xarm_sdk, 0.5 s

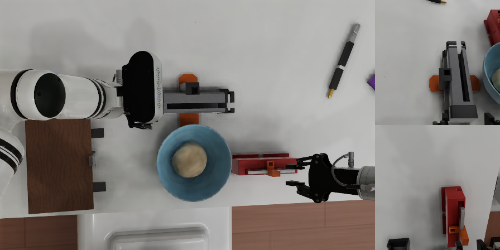R 205 -176 113, -1 50 -87, -100 -2 0, 25. L 340 102 75, 2 -54 -84, -100 -4 0, 58. Camera 303 205 854, 0 -22 -98, 1 -98 22
right.set_servo_cartesian([204.9, -176.0, 113.3, -179.8, 30.0, -88.5])
right.set_gripper_position(367)
left.set_servo_cartesian([340.2, 102.4, 75.5, -180.0, -32.7, -87.8])
left.set_gripper_position(843)

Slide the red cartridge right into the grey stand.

right.set_servo_cartesian([203.0, -164.0, 92.7, -179.7, 30.0, -88.4])
right.set_gripper_position(376)
left.set_servo_cartesian([340.6, 89.3, 59.8, -179.9, -32.9, -87.7])
left.set_gripper_position(850)
